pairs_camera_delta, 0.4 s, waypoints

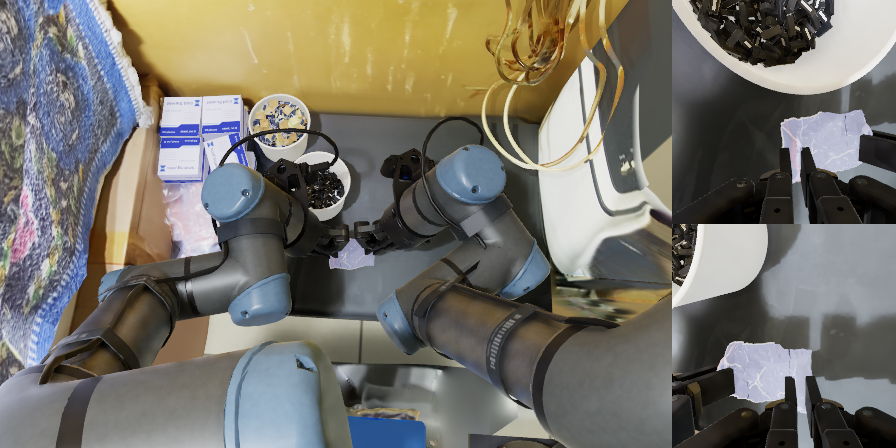R 61 39 1013, -36 32 88, 93 7 36, 8. L -10 45 1014, 39 27 88, 92 -17 -35, 8. Camera 1014, -2 -32 -95

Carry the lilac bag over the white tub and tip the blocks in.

R: position x=+1 y=+3 z=+6 rotation rx=-0.1 ry=+0.1 rz=+0.0 grip=-8 | L: position x=+0 y=+3 z=+5 rotation rx=-0.2 ry=+0.1 rz=-0.1 grip=-8
